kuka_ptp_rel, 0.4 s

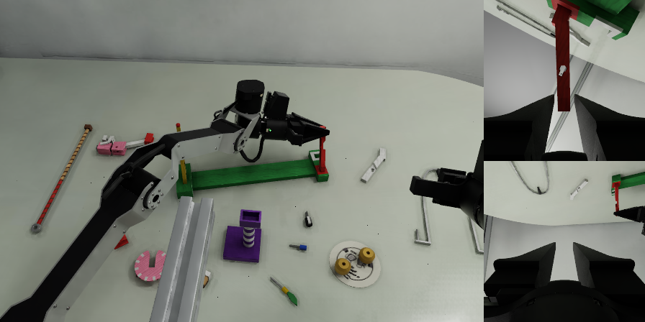R joints -8 42 45 -38 0 0, 259 -325 269, 81 -12 -57, 14 99 0, 24. L joints -30 161 129 18 51 -14, 517 -168 111, 14 -98 -15, 88 19 -42, 24. Camera -122 -37 708, 66 5 -75, 8 -100 0

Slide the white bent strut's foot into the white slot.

R: PTP_REL {A1 5.96, A2 6.46, A3 -3.65, A4 8.77, A5 7.22, A6 5.49}
R: GRIP(23.4)
L: PTP_REL {A1 0.60, A2 -0.46, A3 3.52, A4 -4.23, A5 0.09, A6 0.26}
L: GRIP(25.5)
